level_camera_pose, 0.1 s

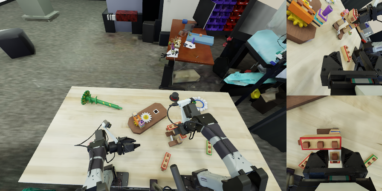R 258 741 307, -8 97 24, 94 0 33, 31. L -31 730 236, 92 26 31, 39 -74 -55, 57. Camera 865, 2 78 63, 100 -2 0
R564685327492597524594500533031 L492682309592526531539426445057

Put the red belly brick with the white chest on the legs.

R564687327492598520594500534000 L492683309592526531539426445058
